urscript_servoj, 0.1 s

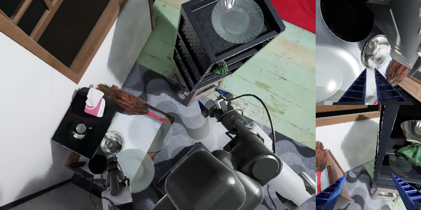R joints 58 -19 -3 -138 -13 10 -79, 227 -356 234, 89 -14 -43, -15 -99 2, 103. L joints 8 39 -21 -121 21 54 -13, 323 201 111, 53 -18 -83, 77 -30 56, 20. Camera 231 -25 1362, 11 -10 -99, -68 -73 0
servoj([1.0038, -0.3297, -0.0473, -2.4025, -0.2197, 0.1804, -1.3856]) # right
rq_move(0) # right
servoj([0.1363, 0.6798, -0.3664, -2.1072, 0.3661, 0.9451, -0.2224]) # left
rq_move(206) # left

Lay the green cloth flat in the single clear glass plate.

servoj([1.0084, -0.2808, -0.1640, -2.3374, -0.2525, 0.1051, -1.3426]) # right
servoj([0.1435, 0.7643, -0.3702, -2.1997, 0.3662, 0.9222, -0.1424]) # left
rq_move(174) # left
